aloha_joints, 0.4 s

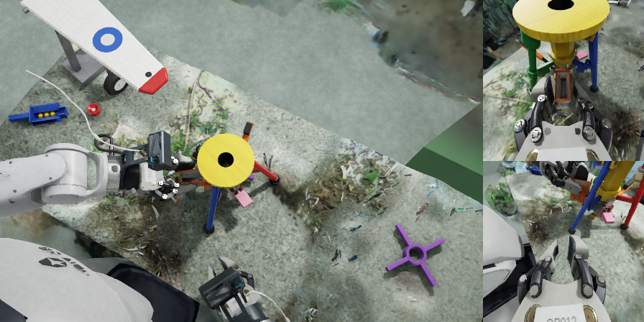R joints -93 -1 32 -130 -50 0 -16, 244 -120 80, 46 82 -35, 87 -49 0, 17. L joints 90 -56 -50 -113 63 -11 -21, 375 11 89, 53 -76 -38, -82 -58 1, 37. Camera 176 -213 956, 30 17 -94, 48 -88 0
[1.570, -0.983, -0.879, -1.969, 1.108, -0.194, -0.359, 0.29, -1.627, -0.014, 0.562, -2.276, -0.868, 0.004, -0.285, 0.14]

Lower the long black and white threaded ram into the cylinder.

[1.604, -0.939, -0.902, -2.013, 1.094, -0.194, -0.351, 0.30, -1.627, -0.014, 0.562, -2.276, -0.868, 0.004, -0.285, 0.14]
